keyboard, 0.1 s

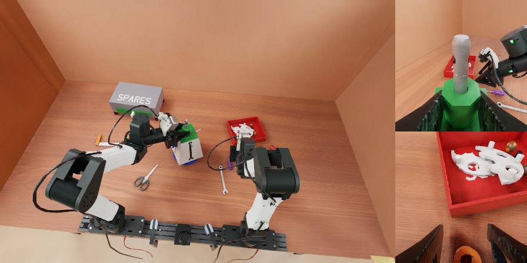R 215 895 502, 1 65 76, 100 -1 -1, 48. L -33 713 481, 90 19 39, 39 2 -92, 34. Camera 920, 2 83 55, 100 -2 0

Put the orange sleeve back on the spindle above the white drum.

R> s1 x1 L> x7
